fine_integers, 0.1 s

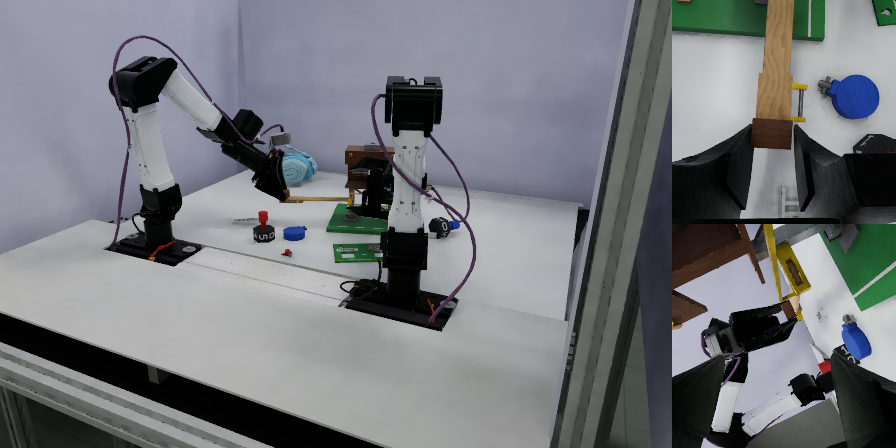R 276 -78 123, 54 77 -34, -41 -11 -91, 90. L 284 128 82, 27 -82 -50, -94 -35 7, 32. Camera -878 -591 513, 84 41 -36, 44 -90 0
27591,-7824,12285,-17319,8262,-2213,8995,28418,12828,8169,19084,-12723,10333,3195

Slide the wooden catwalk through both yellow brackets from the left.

27575,-7832,12267,-17330,8249,-2224,9027,28433,11948,8830,18442,-13218,10723,2638
